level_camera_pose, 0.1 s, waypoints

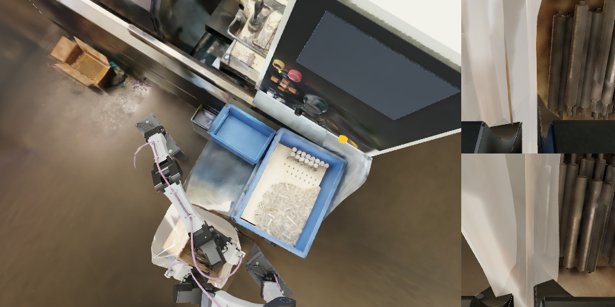R -136 1239 -323, -36 90 23, 52 -1 86, 3. L -49 1248 -193, 37 90 -23, -50 -1 -86, 3. Camera 1299, 0 99 14, 100 0 0
R466810169464590523552499586003 L488812202537590477450499414003

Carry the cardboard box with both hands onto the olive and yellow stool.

R466811169463590523551499586000 L488814202538590479449501414000
